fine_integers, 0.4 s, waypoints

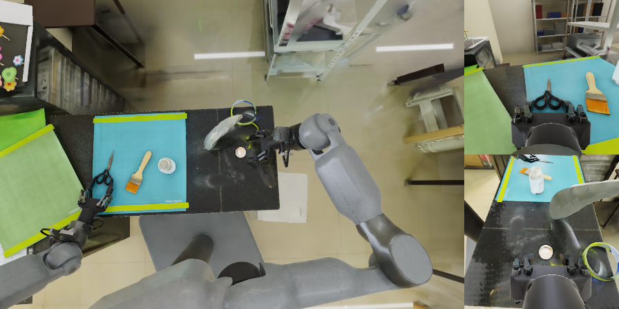R 315 -383 69, 17 53 -83, 95 -30 0, 62. L 419 142 13, 75 -48 -45, -54 -84 0, 62. Camera 201 -270 1088, 12 -5 -99, -38 -92 0
31528,-38268,6864,-21952,-16071,-6587,6173,41919,14193,1273,23487,-6882,14542,6203

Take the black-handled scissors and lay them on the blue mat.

31784,-37157,3305,-21975,-16045,-6568,6219,41783,14228,1340,23463,-6839,14486,8330
